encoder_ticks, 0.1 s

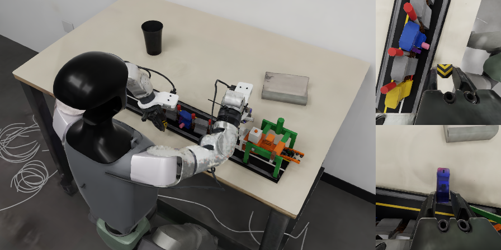R joints -63 -22 18 38 41 69 -11, 435 -131 51, 59 3 -81, 19 -98 11, 27. L joints -73 54 -67 -13 -64 66 -22, 270 60 50, 11 -36 -93, -95 -32 1, 26. Camera -354 -464 923, 56 39 -73, 57 -82 0
1333,1799,2248,2482,2519,2833,1918,27,1217,2665,1282,1897,1317,2800,1797,26

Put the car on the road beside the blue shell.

1338,1736,2295,2366,2545,2895,2006,0,1149,2744,1227,1916,1428,2734,1617,0
